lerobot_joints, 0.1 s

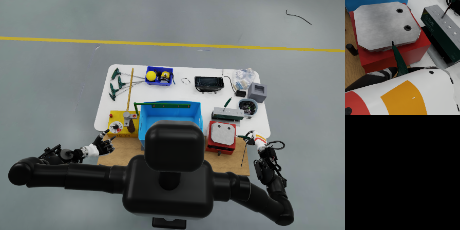R joints -20 -44 88 91 -90 1 -4, 364 -426 141, 42 66 -62, 88 -47 10, 15, tips -40 131 183, -44 170 202, -47 126 145, -65 132 133, -87 137 128. L joints -34 97 3 -110 -56 -26 19, 277 319 272, 85 -50 15, 11 -10 -99, 89, tips 33 80 193, 34 197 203, 41 119 149, 61 124 139, 84 127 136. Camera -169 -10 1284, 50 2 -87, 6 -100 2
{"right_j1.pos": -20.2, "right_j2.pos": -43.9, "right_j3.pos": 88.3, "right_j4.pos": 90.7, "right_j5.pos": -90.1, "right_j6.pos": 0.8, "right_j7.pos": -3.6, "right_grip.pos": 16, "right_thumb_x.pos": -40.2, "right_thumb_y.pos": 130.9, "right_thumb_z.pos": 183.2, "right_index_x.pos": -44.3, "right_index_y.pos": 170.0, "right_index_z.pos": 202.2, "right_middle_x.pos": -46.5, "right_middle_y.pos": 125.7, "right_middle_z.pos": 145.0, "right_ring_x.pos": -65.0, "right_ring_y.pos": 131.7, "right_ring_z.pos": 132.8, "right_little_x.pos": -87.4, "right_little_y.pos": 136.8, "right_little_z.pos": 128.4, "left_j1.pos": -33.9, "left_j2.pos": 96.8, "left_j3.pos": 3.4, "left_j4.pos": -109.7, "left_j5.pos": -56.1, "left_j6.pos": -26.4, "left_j7.pos": 19.3, "left_grip.pos": 89, "left_thumb_x.pos": 33.0, "left_thumb_y.pos": 80.3, "left_thumb_z.pos": 192.6, "left_index_x.pos": 34.3, "left_index_y.pos": 197.2, "left_index_z.pos": 202.7, "left_middle_x.pos": 41.2, "left_middle_y.pos": 119.2, "left_middle_z.pos": 149.2, "left_ring_x.pos": 61.4, "left_ring_y.pos": 124.0, "left_ring_z.pos": 139.4, "left_little_x.pos": 84.2, "left_little_y.pos": 126.9, "left_little_z.pos": 136.5}

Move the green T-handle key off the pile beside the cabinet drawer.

{"right_j1.pos": -21.4, "right_j2.pos": -40.5, "right_j3.pos": 87.8, "right_j4.pos": 88.5, "right_j5.pos": -91.5, "right_j6.pos": -2.9, "right_j7.pos": -4.9, "right_grip.pos": 0, "right_thumb_x.pos": -40.2, "right_thumb_y.pos": 130.7, "right_thumb_z.pos": 183.3, "right_index_x.pos": -44.3, "right_index_y.pos": 170.0, "right_index_z.pos": 202.2, "right_middle_x.pos": -46.5, "right_middle_y.pos": 125.7, "right_middle_z.pos": 145.0, "right_ring_x.pos": -65.0, "right_ring_y.pos": 131.7, "right_ring_z.pos": 132.8, "right_little_x.pos": -87.4, "right_little_y.pos": 136.8, "right_little_z.pos": 128.4, "left_j1.pos": -33.9, "left_j2.pos": 96.8, "left_j3.pos": 3.4, "left_j4.pos": -109.7, "left_j5.pos": -56.1, "left_j6.pos": -26.4, "left_j7.pos": 19.3, "left_grip.pos": 94, "left_thumb_x.pos": 33.0, "left_thumb_y.pos": 80.8, "left_thumb_z.pos": 192.7, "left_index_x.pos": 34.4, "left_index_y.pos": 196.8, "left_index_z.pos": 202.8, "left_middle_x.pos": 41.2, "left_middle_y.pos": 119.2, "left_middle_z.pos": 149.2, "left_ring_x.pos": 61.4, "left_ring_y.pos": 124.0, "left_ring_z.pos": 139.4, "left_little_x.pos": 84.2, "left_little_y.pos": 126.9, "left_little_z.pos": 136.5}
